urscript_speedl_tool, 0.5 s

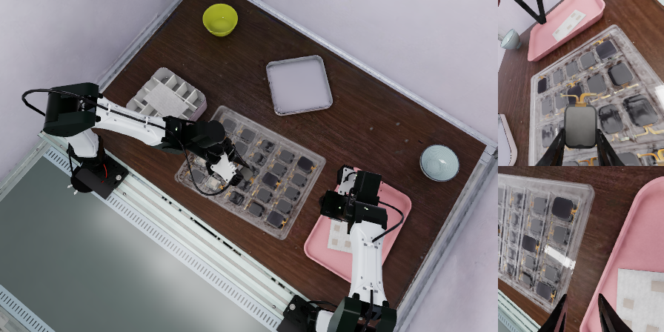R 215 1077 211, -26 90 34, 92 34 -19, 33. L -20 1092 308, 74 61 -29, -63 46 -63, 33. Camera 1175, 0 96 28, 100 0 0

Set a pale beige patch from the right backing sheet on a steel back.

speedl(in_tool([-0.043, 0.084, 0.032, -0.45, -0.13, -0.10]), a=5) # right
rq_move(167) # right
speedl(in_tool([-0.017, 0.034, 0.021, -0.22, -0.33, -0.53]), a=5) # left
rq_move(193) # left
